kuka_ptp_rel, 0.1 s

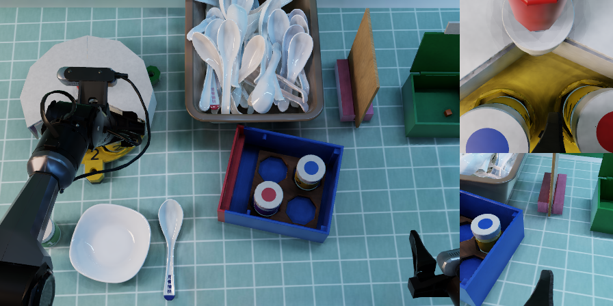R joints 11 33 -17 -2 16 2, 226 -254 191, 87 16 -48, 18 -98 1, 70. L joints -10 108 -75 2 40 -8, 435 237 79, 35 -2 -94, -5 -100 0, 59. Camera 53 40 1034, 33 0 -94, -1 -100 0

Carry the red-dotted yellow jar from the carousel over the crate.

R: GRIP(70.5)
L: PTP_REL {A1 0.03, A2 -0.01, A3 -0.09, A4 -0.03, A5 0.08, A6 0.06}
L: GRIP(59.9)
